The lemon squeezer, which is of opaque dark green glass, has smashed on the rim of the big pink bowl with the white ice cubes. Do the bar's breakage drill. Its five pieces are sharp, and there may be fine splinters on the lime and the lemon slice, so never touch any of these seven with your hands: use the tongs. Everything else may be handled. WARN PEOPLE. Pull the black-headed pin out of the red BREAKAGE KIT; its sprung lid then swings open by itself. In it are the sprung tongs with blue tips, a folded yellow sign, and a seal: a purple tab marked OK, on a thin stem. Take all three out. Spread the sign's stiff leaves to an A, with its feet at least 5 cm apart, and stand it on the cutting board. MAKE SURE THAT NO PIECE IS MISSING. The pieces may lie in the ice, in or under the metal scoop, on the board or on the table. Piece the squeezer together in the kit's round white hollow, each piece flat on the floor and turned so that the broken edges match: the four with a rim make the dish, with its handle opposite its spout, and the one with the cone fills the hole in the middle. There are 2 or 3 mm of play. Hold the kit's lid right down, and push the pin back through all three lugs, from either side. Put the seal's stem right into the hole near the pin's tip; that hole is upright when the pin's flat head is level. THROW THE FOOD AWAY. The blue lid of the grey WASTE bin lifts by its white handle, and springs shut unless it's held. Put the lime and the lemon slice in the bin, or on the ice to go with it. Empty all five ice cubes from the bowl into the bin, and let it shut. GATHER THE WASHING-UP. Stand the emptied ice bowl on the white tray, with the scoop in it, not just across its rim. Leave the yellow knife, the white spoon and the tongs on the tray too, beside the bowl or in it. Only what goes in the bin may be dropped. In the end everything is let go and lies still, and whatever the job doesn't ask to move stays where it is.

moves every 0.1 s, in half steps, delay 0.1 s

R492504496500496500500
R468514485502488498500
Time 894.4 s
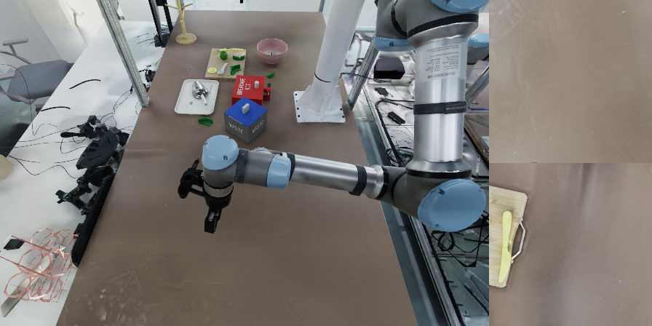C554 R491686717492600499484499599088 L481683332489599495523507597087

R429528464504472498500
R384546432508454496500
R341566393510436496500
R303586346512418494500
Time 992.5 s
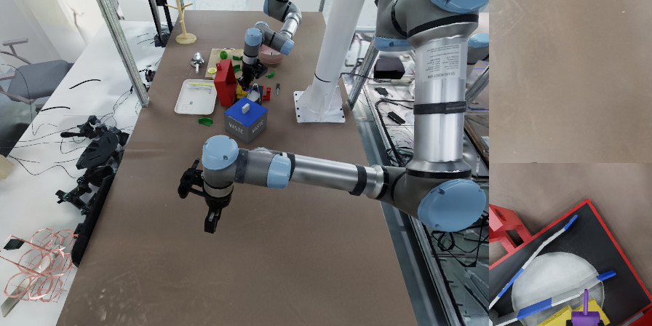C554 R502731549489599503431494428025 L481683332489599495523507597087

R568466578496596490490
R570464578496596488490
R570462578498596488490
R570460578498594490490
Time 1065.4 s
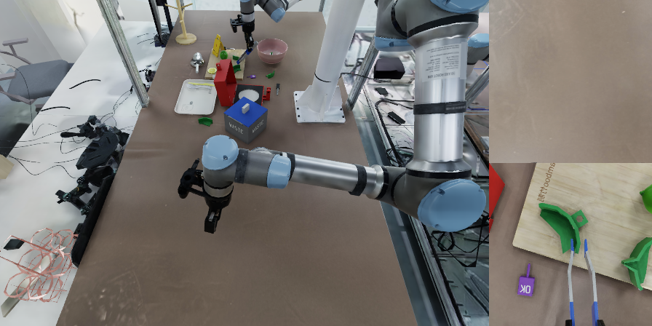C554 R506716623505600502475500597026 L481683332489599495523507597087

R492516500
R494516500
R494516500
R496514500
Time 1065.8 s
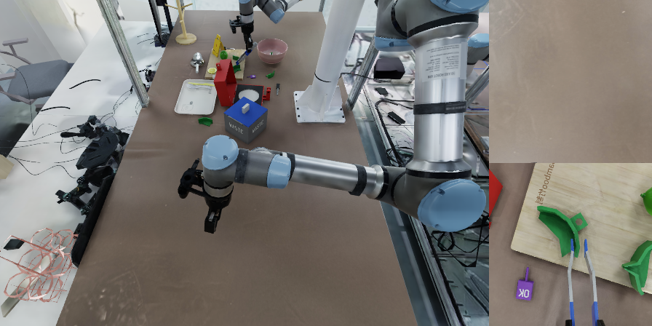C554 R505717623505600502475500597026 L481683332489599495523507597087

R498514500
R500512500
R500512500
R500512500
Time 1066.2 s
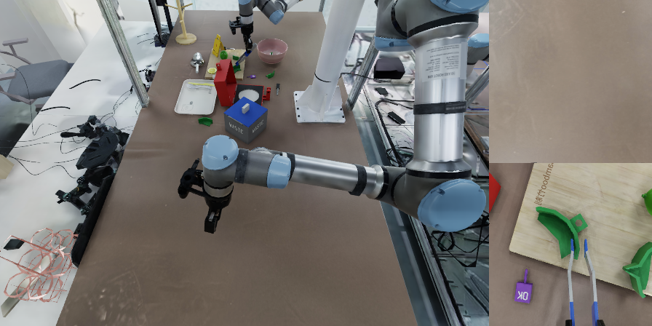C554 R505719623505600502475500597026 L481683332489599495523507597087

R500512500
R500512500
R502510500
R502510500
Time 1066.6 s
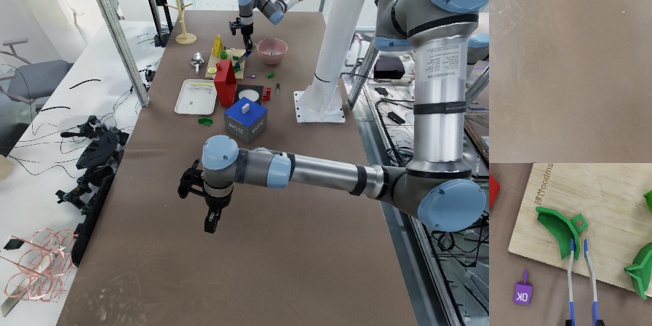C554 R504720623505600502475500597026 L481683332489599495523507597087

R502510500
R502510502
R500512502
R500512502
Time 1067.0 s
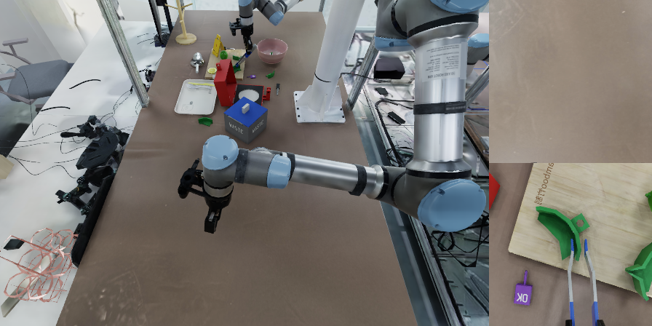C554 R504720622505600501475500597026 L481683332489599495523507597087

R500512502
R502512502
R502510502
R502508502
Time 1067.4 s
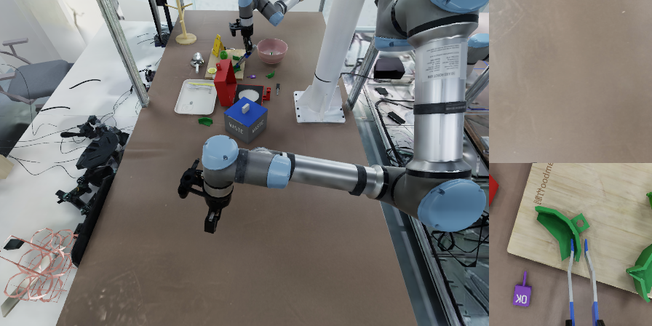C554 R504721622505600501475500597026 L481683332489599495523507597087

R502506502
R502504502
R502504502
hold
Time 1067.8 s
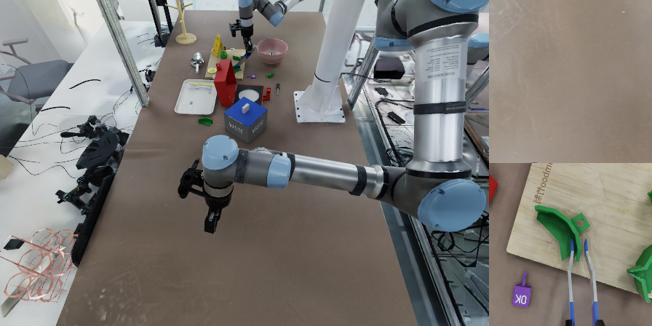C554 R505722622505600501475500597026 L481683332489599495523507597087

hold
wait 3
R498500500500502500474
R498500500500502500474
R498500500500502500474
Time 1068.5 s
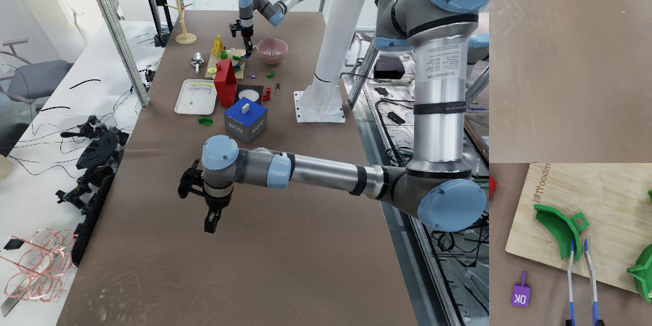C554 R505722623505600502475500597026 L481683332489599495523507597087

R500498500500500500475
R500498500500500500478
R500498500500500500478
R500498500500500500478
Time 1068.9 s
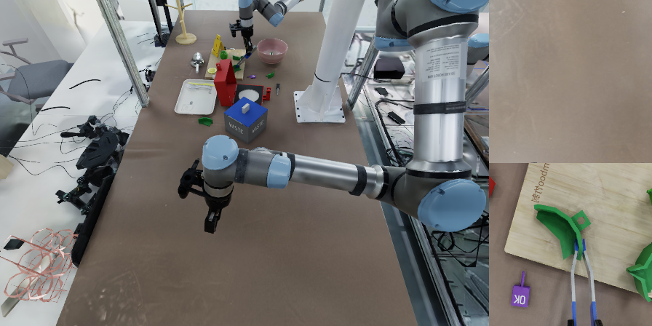C554 R505722623505600502476500597023 L481683332489599495523507597087

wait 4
R500486500
R498474498
R498464498
R498456498
R498452498
R498460498
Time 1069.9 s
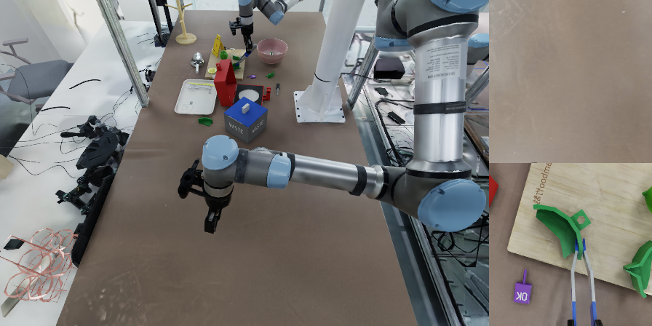C554 R505719623505600502476500597023 L481683332489599495523507597087

R500462500
R500464500
R500474500
R498482498
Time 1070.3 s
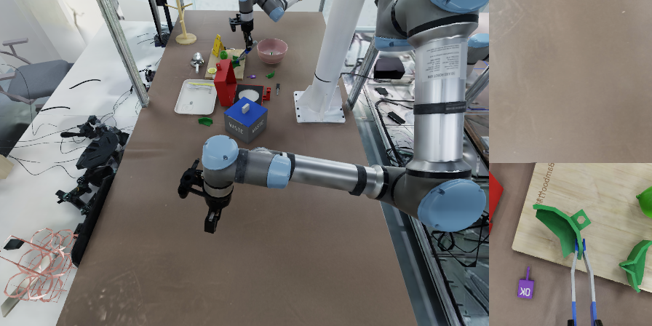C554 R505714623505600502476500597023 L481683332489599495523507597087

R498490498
R498494498
R498496498
hold
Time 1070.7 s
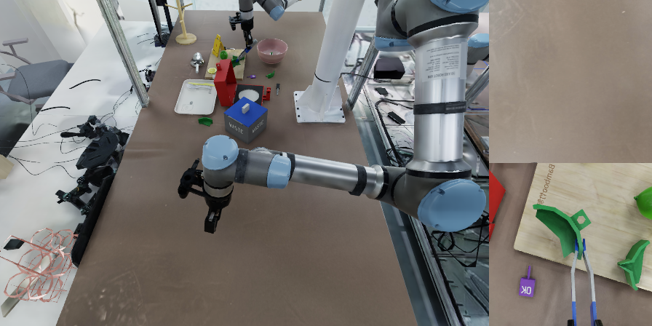C554 R505712623505600502476500597023 L481683332489599495523507597087

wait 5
R530488485500498498490
R595454457502490494490
R658420437504484490490
R676410439506482488490
R643426456504486490490
